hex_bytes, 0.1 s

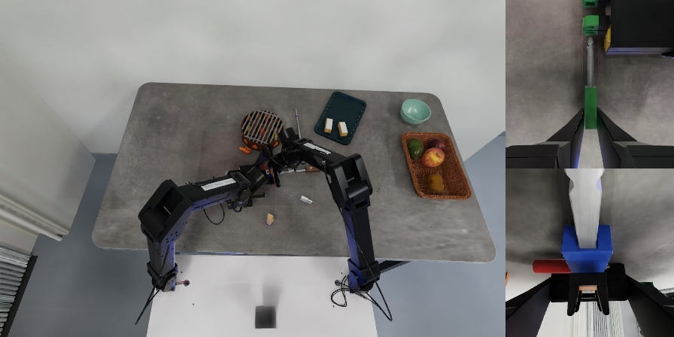R 36 955 513, -71 70 -9, 13 0 -99, 76. L -32 957 397, -5 97 25, 99 1 13, 11. Camera 979, 2 87 49, 100 -2 0

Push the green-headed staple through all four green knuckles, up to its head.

80080080080080080025E81B8038057FA7F37F1FFF
